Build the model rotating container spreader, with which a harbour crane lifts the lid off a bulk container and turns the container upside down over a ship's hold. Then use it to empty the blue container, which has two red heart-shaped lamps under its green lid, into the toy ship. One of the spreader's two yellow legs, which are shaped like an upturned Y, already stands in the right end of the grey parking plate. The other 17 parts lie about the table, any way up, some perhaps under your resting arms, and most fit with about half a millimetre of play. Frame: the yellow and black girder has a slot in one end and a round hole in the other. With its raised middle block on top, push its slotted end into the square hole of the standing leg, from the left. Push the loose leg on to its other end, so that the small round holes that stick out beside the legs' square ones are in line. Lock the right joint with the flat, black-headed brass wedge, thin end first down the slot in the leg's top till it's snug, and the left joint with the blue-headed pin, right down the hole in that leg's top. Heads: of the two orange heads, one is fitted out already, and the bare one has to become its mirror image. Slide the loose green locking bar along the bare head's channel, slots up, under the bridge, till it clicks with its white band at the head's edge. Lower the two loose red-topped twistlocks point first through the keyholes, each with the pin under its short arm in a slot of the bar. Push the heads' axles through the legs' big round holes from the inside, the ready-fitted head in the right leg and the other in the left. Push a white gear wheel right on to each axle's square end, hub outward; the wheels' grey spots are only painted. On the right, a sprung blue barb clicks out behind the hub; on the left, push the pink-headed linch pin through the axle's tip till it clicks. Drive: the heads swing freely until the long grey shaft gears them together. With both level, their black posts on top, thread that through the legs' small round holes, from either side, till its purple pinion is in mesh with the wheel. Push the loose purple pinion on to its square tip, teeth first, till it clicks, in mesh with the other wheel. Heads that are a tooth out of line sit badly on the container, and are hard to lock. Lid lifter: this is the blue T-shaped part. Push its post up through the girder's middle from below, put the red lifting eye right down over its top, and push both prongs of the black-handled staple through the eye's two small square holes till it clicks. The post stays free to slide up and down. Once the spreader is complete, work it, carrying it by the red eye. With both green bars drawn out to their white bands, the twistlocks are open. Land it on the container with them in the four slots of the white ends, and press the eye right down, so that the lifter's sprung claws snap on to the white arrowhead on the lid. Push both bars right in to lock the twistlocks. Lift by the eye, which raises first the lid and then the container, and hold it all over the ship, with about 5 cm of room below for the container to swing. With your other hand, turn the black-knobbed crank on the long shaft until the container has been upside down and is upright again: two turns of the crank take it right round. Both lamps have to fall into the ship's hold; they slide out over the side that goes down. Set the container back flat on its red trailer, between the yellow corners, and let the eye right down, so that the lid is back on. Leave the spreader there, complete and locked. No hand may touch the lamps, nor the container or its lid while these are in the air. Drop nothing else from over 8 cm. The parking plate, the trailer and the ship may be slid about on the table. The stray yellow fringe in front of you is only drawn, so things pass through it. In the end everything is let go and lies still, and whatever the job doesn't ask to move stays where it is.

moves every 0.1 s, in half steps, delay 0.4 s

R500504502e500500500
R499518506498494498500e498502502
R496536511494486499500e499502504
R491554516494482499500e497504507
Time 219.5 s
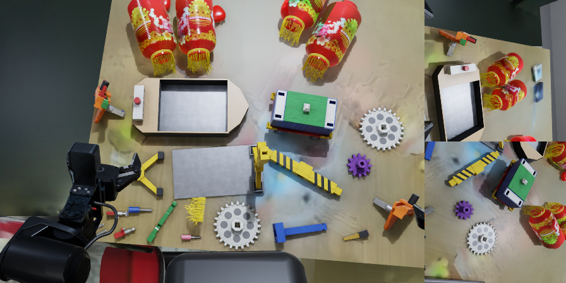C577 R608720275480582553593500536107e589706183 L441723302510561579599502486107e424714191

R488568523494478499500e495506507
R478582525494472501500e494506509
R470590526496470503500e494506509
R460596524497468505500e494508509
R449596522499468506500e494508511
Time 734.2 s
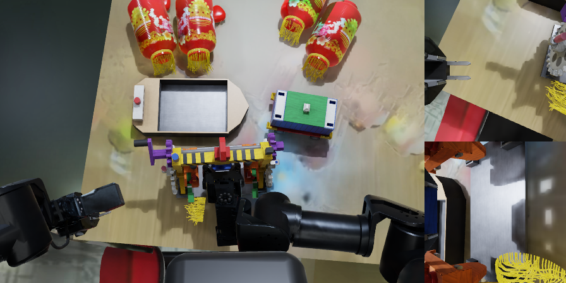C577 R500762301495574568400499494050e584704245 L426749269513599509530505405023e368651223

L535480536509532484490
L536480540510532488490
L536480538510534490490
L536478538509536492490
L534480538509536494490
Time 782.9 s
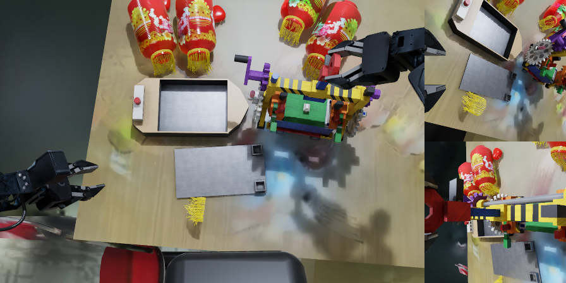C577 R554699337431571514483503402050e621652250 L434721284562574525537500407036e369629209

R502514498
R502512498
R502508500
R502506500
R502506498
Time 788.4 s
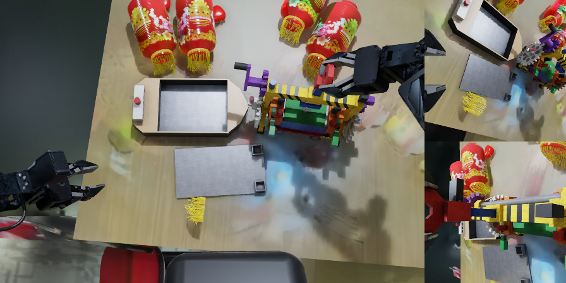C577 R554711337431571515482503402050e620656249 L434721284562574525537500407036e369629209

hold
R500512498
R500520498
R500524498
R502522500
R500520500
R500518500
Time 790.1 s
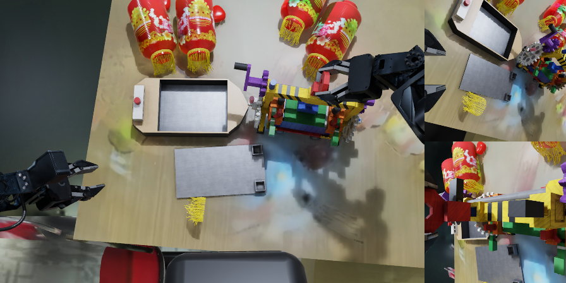C577 R554720337431571515482503402050e619660250 L434721284562574525537500407036e369629209

R500512498
R500510498
R500512498
R500512498
R500512498
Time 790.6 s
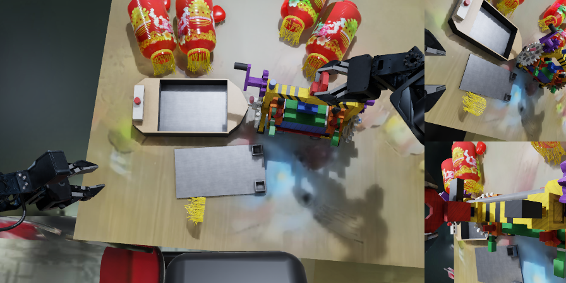C577 R554721337431571515482503402050e619660250 L434721284562574525537500407036e369629209

R500510498
R500506498
R500510498
R500512498
R500514498
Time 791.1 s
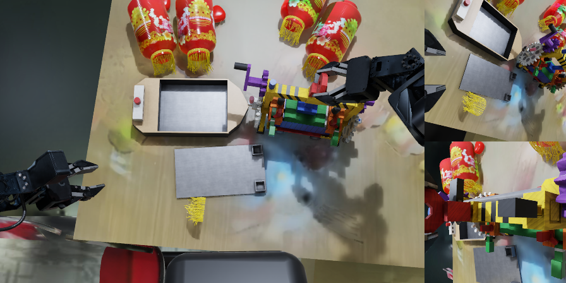C577 R554723337431571515482503402050e618661250 L434721284562574525537500407036e369629209

R499516496
R501516496
R501516496
R501516496
R503516495
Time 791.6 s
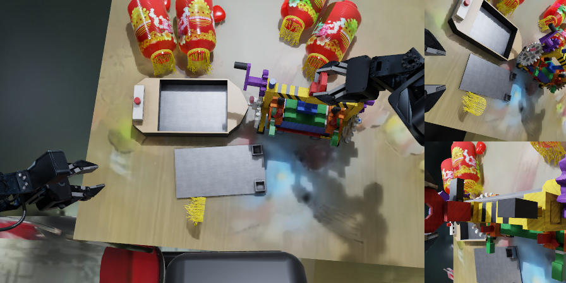C577 R554723337430570515482504402050e618661251 L434721284562574525537500407036e369629209

R503516495
R503516495
R503516495
R503516495
R503516495
R503516495
R503516495
R503516495
R503516495
R503516495
R503516495 L520510506504498499463
R503516495 L539518511508496498463
R503516495 L559526511509494496475
R503516495 L565530512509494496495
R503516495 L569530511509494496500
R503516495 L570530513511494496500
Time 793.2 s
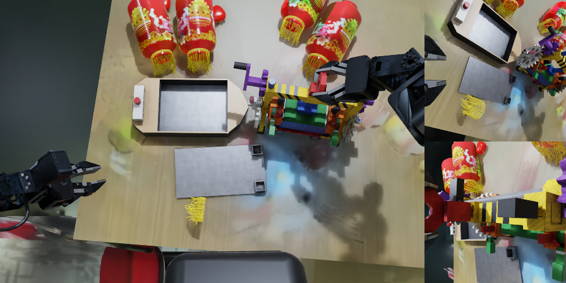C577 R553723337430570515482504402050e618661251 L436722286561574528539503408015e368631210

R503516495 L571530511511494496500
R503516495 L569530511511494496500
R503516495 L569530511511494496500
R503516495 L569532511511492496500
R503516495 L569532511509492496500
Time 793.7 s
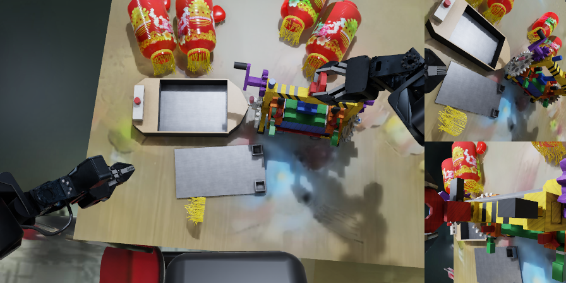C577 R553723337430570515482504402050e618661251 L450728290561569539544511411000e367643216

R503516495 L569532511509494496500
R503516495 L570530513511494496500
R503516495 L567532511511492496500e540590515
R503516495 L567532511509492496500e547590509
R503516495 L568532513509492496500
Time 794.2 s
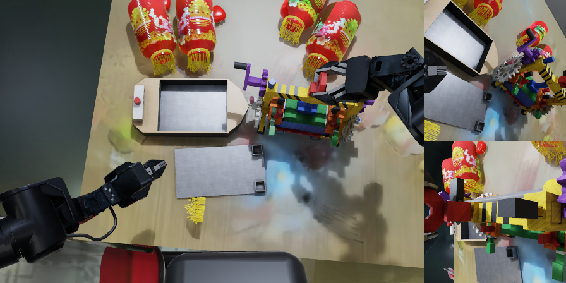C577 R553723337430570515482504402050e618661251 L468736295558562552552521417000e372664225

R503516495 L568532513512492498500
R503516495 L567534511511492496500
R503516495 L569534511509492496500
R503516495 L567532511510492498500
R503516495 L567530511512492498500
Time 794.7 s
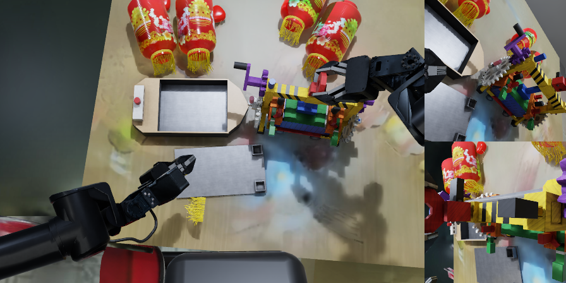C577 R553723337430570515482504402050e618661251 L484743300555554563558529424000e382684229

R503516495 L567534511511492496500
R503516495 L567534511509494496500
R503516495 L567534511510494498500
R503516495 L568532515512492498500e578546495
R503516495 L568532513511492496500e582544490
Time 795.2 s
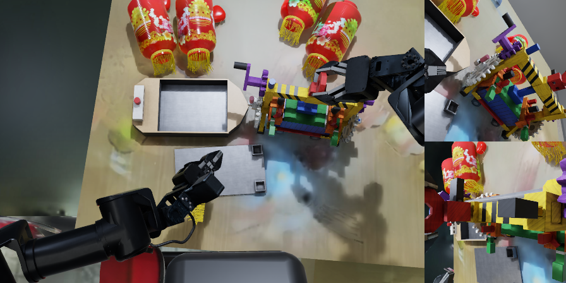C577 R553723337430570515482504402050e618661251 L500751304551545573565536433000e397700232

R503516495 L565532512509490496500
R503516495 L566532514512490498500
R503516495 L559526509510494498500
R503516495 L551526511508496498500
R503516495 L548524515508494498500
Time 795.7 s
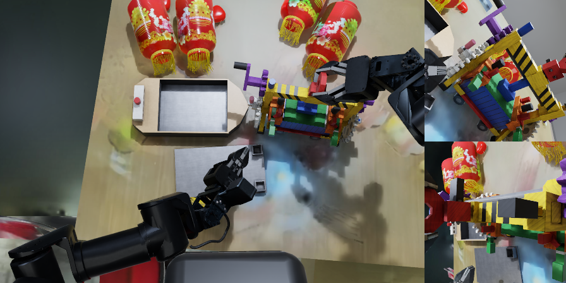C577 R553723337430570515482504402050e618661251 L516758308547535581570541442000e416711232

R503516495 L532514510
R503516495 L518506511
R503516495 L512504520504498499500
R503516495 L515500524
R503516495 L509498525
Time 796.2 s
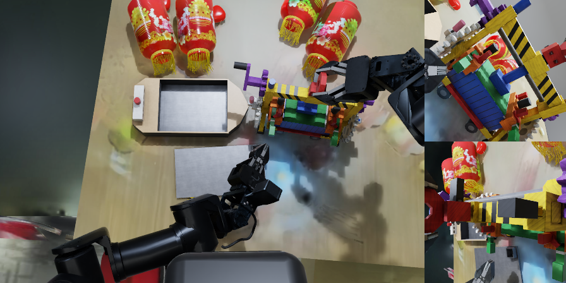C577 R553723337430570515482504402050e618661251 L528764311542528586574544449000e432715233

R503516495 L505496524
R503516495 L504496520
R503516495 L505496515e502492520
R503516495 L505496513e502492522
R503516495 L503494516
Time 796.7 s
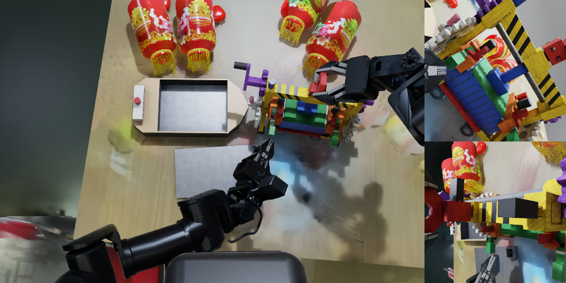C577 R553723337430570515482504402050e618661251 L531766316541527587574545451000e437715235

R503516495 L503496516
R503516495 L505498513
R503516495 L505498513
R503516495 L504496511
R503516495 L504496511
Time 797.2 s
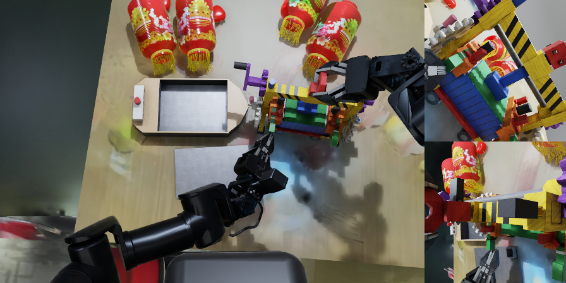C577 R553723337430570515482504402050e618661251 L532766319541527587575545451000e438714238

R503516495 L505496513
R503516495 L502496512
R503516495 L502496508e499494515
R503516495 L501496506e496494513
R503516495 L499494506
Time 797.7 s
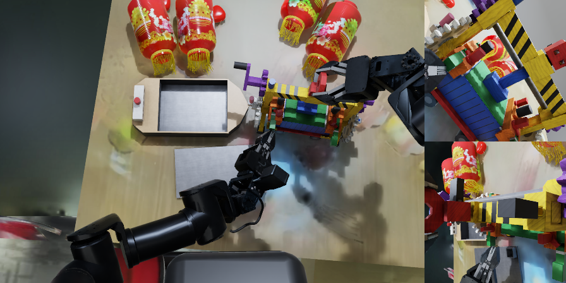C577 R553723337430570515482504402050e618661251 L532766321542527587574545451000e440714239

R503516495 L499494506
R503516495 L499494506
R503516495 L499494506
R503516495 L499494506
R503516495 L499494506
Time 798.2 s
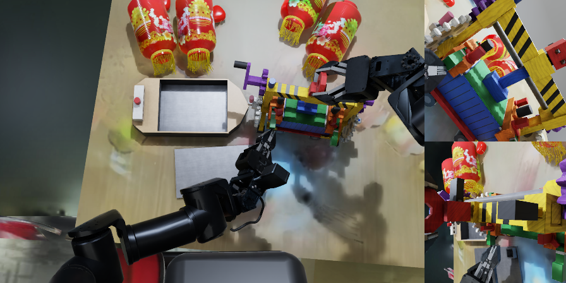C577 R553723338430570515482504402050e618661251 L533766321542527587574545450000e440713241

R503516495 L499496504
R503516495 L500496502
R503516495
R503516495
R503516495
R503516495
R502508498500500498490 L498498492
R500500500500500500490 L496500480
R500500500500500500516 L497504472
R500502500500500500516 L495512464
R508494498500500500514 L499512474
R518484497500500500505 L501512484
R516486499 L500508492
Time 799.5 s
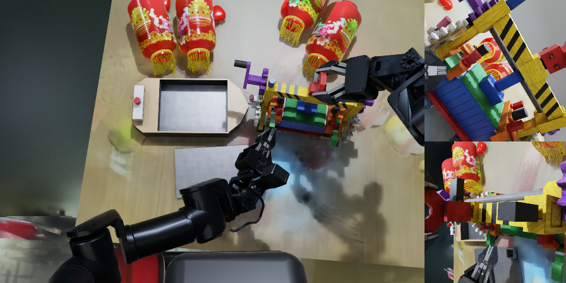C577 R553723338430570515482504402050e618661251 L532764321541525588575545452000e439713241

R512480498500502502500 L500508492
R513476491 L500508492
R518472488500504502500 L500508492e496496509
R518474490 L500510492e496496509
R514476487499506504460 L501504496
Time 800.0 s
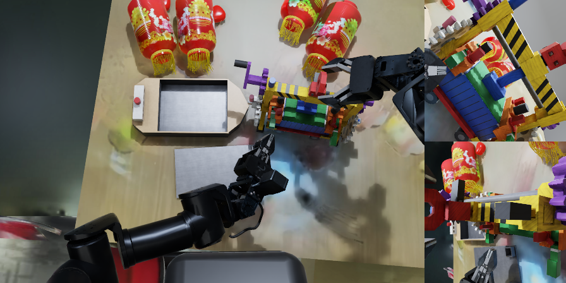C577 R555722337431570515482504402064e619660250 L532765318541525588575545452000e438714239

R511476482498508509460 L499504496
R510480478498510509460 L501504496
R510484476497510507465 L501504496
R507488482499506504476 L501504496
R504490481498508509491 L502504498
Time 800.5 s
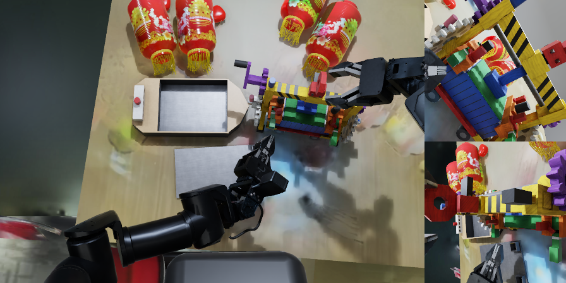C577 R558716333429568517479502402045e622657245 L532765317541526587575545451000e437713241

R504490477496514513500 L502504498
R506492470496516513500
R505494475496512509500 L502502498
R505498475494516511500 L502502498
R505498475493522518500 L502500498
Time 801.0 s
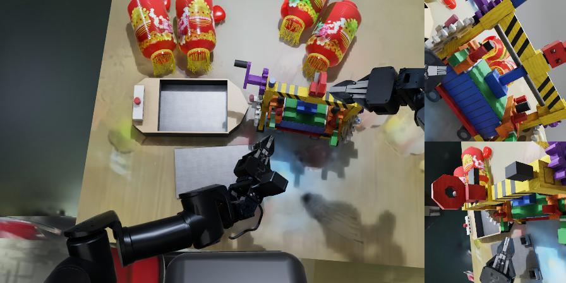C577 R559712328425563522470498405000e626655238 L531766317541526587575545451000e437713241

R507504474495518515500 Le496496511
R509510472493518516500 Le496494511
R506510470492522520500
R508512476492516514500
R506514476493518516500
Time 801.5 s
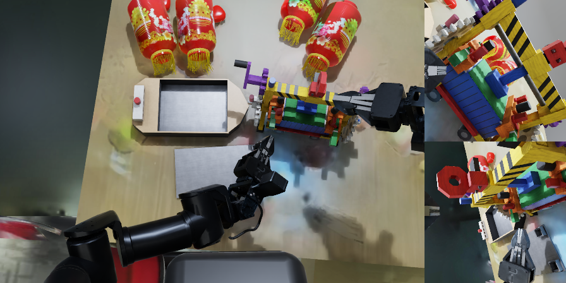C577 R560710323422554531457489410000e629652229 L532766317541526587575545451000e437713241

R506510476492526522500
R506516476492516514500
R506518476492516514500
R504512479494524520500
R506524470488528523500
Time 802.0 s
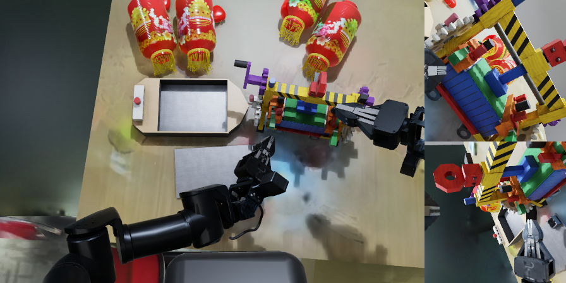C577 R561711318420542544444477420000e631649222 L532766317542526587575545451000e437712242

R506526470488528525500
R507526472488528525500
R506528470488528525500
R505528473490528524500
R503530473488526525500
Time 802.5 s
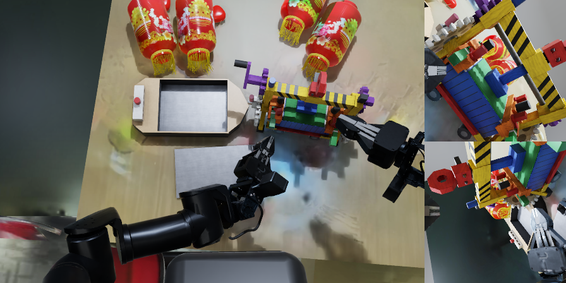C577 R562714314424533556435464433000e632648218 L532766317541526587575545451000e437712242

R501530475489526527500
R502530477489528527500 Le498496511
R499524482492516514500 Le498494511
R497522482492514514500
R504520487494524520500
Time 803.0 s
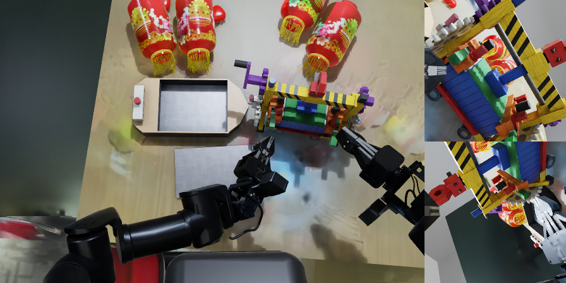C577 R564719309436520574431442456000e631650216 L532766317541526587575545451000e437712242

R497522484493516516500
R497524484493514516500
R506522489494522522500
R497522486493516516500
R495522487493516516500
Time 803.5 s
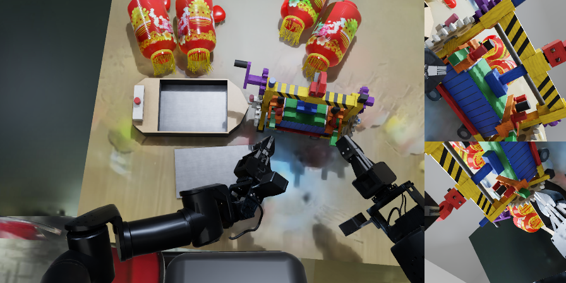C577 R565724305448515584435429473000e631656217 L532766317541526587575545451000e437712243

R504522489494522520500
R495522487493514516500
R496524489493516516500
R502524491494522520500
R494520491495516517500
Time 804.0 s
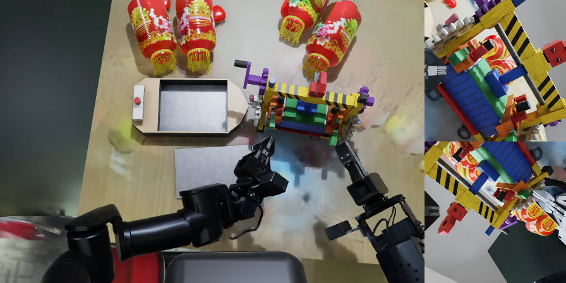C577 R567729303461513591443419487000e629663219 L532766317541526587575545451000e437712243

R497520493495516517500e486534492
R503524495496520519500e484540491
R500524492495518515500
R498524492495518515500
R501524496496520519500
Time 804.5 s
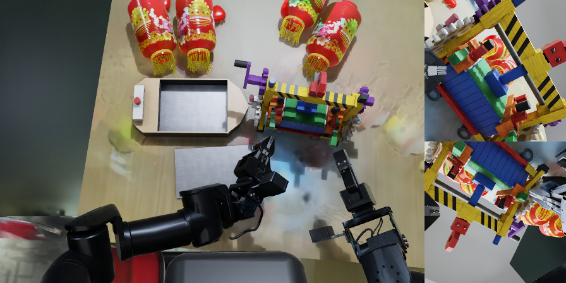C577 R567734301474513596454411500000e626671220 L532766317541526587575545451000e437712243

R499524496495518517500
R500524498495516515500
R502526500495518517500
R502526502495520517500 Le498496511
R502526502495518515500 Le498494511
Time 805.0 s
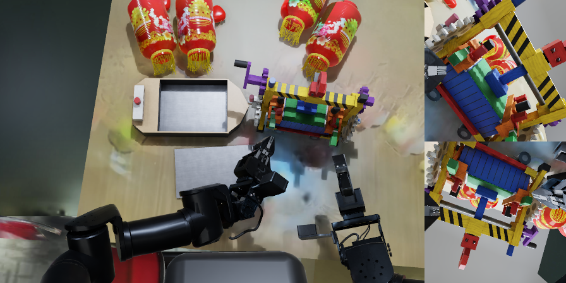C577 R568741300489515598469406511000e622680218 L532766317541526587575545451000e437712244

R503528504497516515500
R505528505497516515500
R503524504496514511500
R501524506498512509500e480526481
R503526507498512509500e478528482
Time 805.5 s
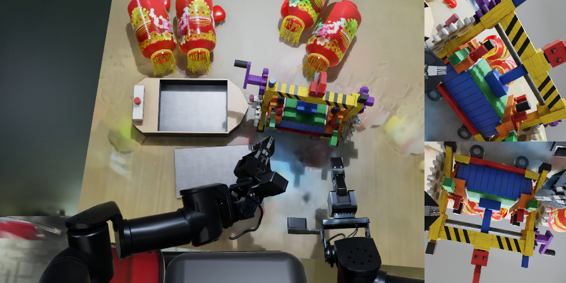C577 R569748300502519598485403519000e618687217 L532766317541526587575545451000e437711245

R505532507496512511500
R503530507496512511500
R503518507499508506500
R502516510499506504500
R504518511499506504500
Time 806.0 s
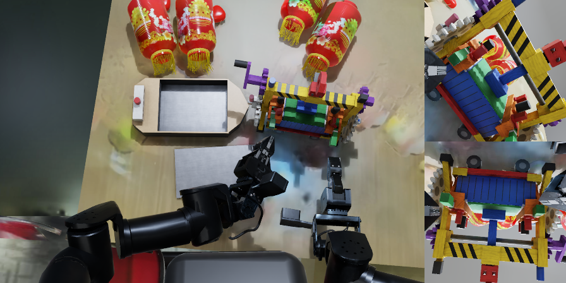C577 R569754301511523597497403523000e613693214 L532766317541526587575545451000e437711245

R503518514499506504500
R503516514501506504500
R502512512
R503506514500504502500
R505504515
